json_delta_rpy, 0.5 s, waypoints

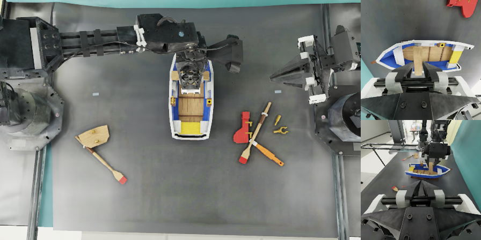R 72 -212 175, -13 93 -34, 99 14 2, 2. L 109 -9 93, -3 -3 -100, -100 -1 3, 25. Camera -149 -8 816, 18 3 -98, 2 -100 -3

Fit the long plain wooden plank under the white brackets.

{"right": {"position": {"x": -0.2, "y": 0.1, "z": 0.2}, "rotation": {"roll": 0.1, "pitch": -0.1, "yaw": 0.0}, "grip": 0.04}, "left": {"position": {"x": 4.9, "y": -5.2, "z": -3.5}, "rotation": {"roll": -0.5, "pitch": 0.0, "yaw": -0.8}, "grip": 0.00}}
